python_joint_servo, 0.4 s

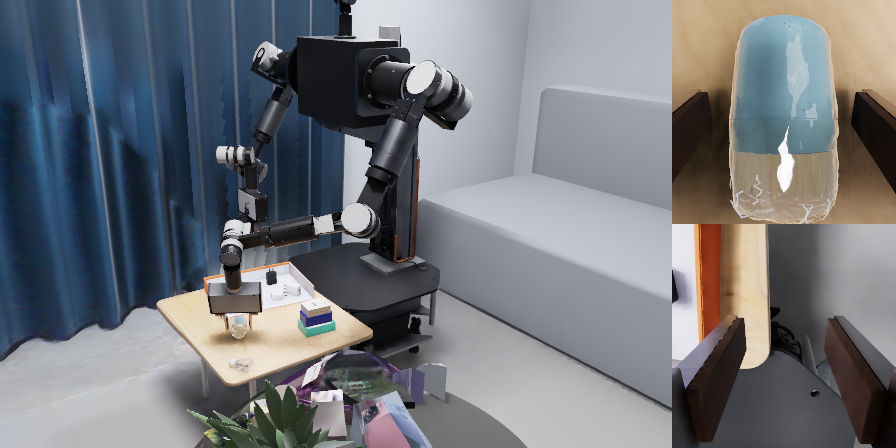R joints 120 -89 -133 -94 23 115 49, 347 -147 132, -1 0 -100, 0 -100 0, 33. L joints -122 -87 144 -55 -53 71 86, 578 205 30, -20 -37 -91, -87 48 -1, 59. Torso joints 415. Base. Camera 1197 1642 898, -52 -78 -34, -83 55 0
right.servo_j([2.101, -1.562, -2.330, -1.645, 0.409, 2.013, 0.862])
right.gripper.move(0.033)
left.servo_j([-2.122, -1.521, 2.506, -0.961, -0.933, 1.239, 1.502])
left.gripper.move(0.059)
torso.move(0.415)
base.move(0.000, 0.000, 0.000)

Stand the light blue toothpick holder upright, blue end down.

right.gripper.move(0.034)
left.servo_j([-2.118, -1.531, 2.507, -0.942, -0.930, 1.226, 1.512])
left.gripper.move(0.017)
